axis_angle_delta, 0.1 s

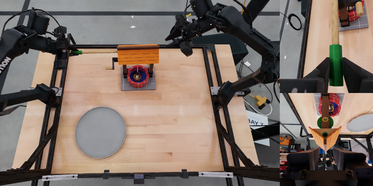R 168 -135 314, -2 77 -64, -100 -3 0, 32. L 159 279 258, 24 -62 -74, -95 -2 -30, 16. Camera -304 6 933, 36 -2 -93, -2 -100 2

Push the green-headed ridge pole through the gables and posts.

right position: 0.0 0.0 0.0; rotation: -0.83 -0.02 0.56 0.1; gripper: 3.2
left position: 0.0 -0.4 0.0; rotation: -0.69 0.71 -0.11 0.3; gripper: 0.0
